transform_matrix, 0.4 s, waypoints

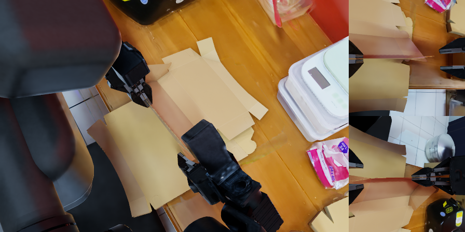R 222 -88 211, -11 67 -73, 98 20 3, 24. L 196 72 183, 19 -51 -84, -98 -18 -10, 2. Camera 108 -241 966, 15 30 -94, 89 -45 0
right matrix: -0.168 0.979 -0.113 0.222 0.713 0.200 0.672 -0.088 0.681 0.033 -0.732 0.211; gripper: 0.024
left matrix: 0.101 -0.977 0.186 0.196 -0.838 -0.185 -0.514 0.072 0.537 -0.104 -0.837 0.183; gripper: 0.002

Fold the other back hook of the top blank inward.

right matrix: 0.008 0.973 -0.231 0.257 0.727 0.153 0.670 -0.116 0.687 -0.173 -0.706 0.172; gripper: 0.031
left matrix: 0.105 -0.978 0.182 0.195 -0.836 -0.186 -0.517 0.071 0.539 -0.098 -0.836 0.183; gripper: 0.000
